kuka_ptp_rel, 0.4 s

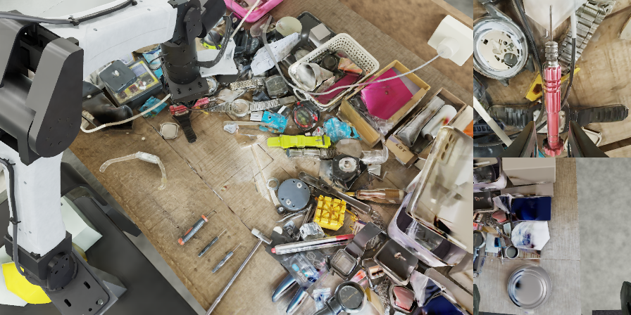R joints -12 77 97 -84 -6 -10, 271 -316 313, 46 1 -89, -1 -100 -2, 98. L joints 12 119 90 -61 0 37, 381 356 50, -1 1 -100, -42 -91 0, 24. Camera 151 -11 759, 27 27 -92, 70 -71 0

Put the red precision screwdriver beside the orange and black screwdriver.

L: PTP_REL {A1 0.03, A2 0.53, A3 -1.60, A4 2.18, A5 0.00, A6 0.02}
L: GRIP(23.5)
